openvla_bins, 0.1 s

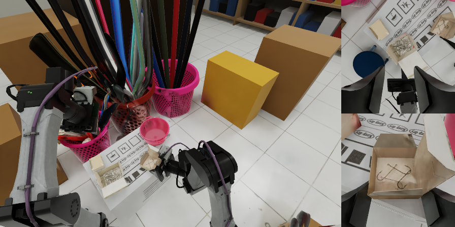R -73 249 837, -88 -15 45, 43 -65 62, 74. L -288 62 614, 3 27 96, 100 3 -4, 46. Camera 796, 0 -69 -72

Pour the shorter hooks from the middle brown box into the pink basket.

128 128 128 128 128 128 195 128 128 128 128 128 128 140
